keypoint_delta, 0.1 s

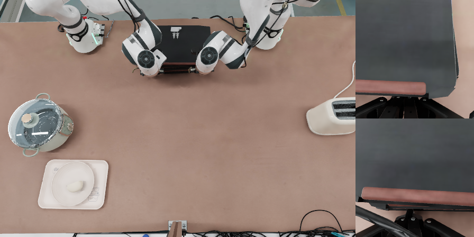R -156 1035 640, -4 92 38, 100 2 6, 0. L 111 1033 649, 0 92 38, 100 -1 2, 1. Camera 1052, -2 94 34, 100 2 0

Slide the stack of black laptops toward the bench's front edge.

R497499531498497509498498508 L502503530500496508509496509
